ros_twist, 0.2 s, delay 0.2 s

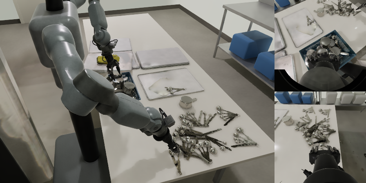R 457 -448 58, 50 5 -87, 10 -100 0, 50. L 271 160 135, 26 -21 -94, -57 -82 3, 89. Camera 110 -1009 928, 20 76 -62, 97 -26 -1

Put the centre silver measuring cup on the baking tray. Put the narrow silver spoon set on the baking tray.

right_twist: {linear: {x: 0.013, y: 0.005, z: -0.036}, angular: {x: 0.00, y: 0.00, z: 0.00}}
right_gripper: {position: 0.050}
left_twist: {linear: {x: -0.001, y: -0.010, z: -0.048}, angular: {x: 0.00, y: 0.00, z: 0.00}}
left_gripper: {position: 0.089}
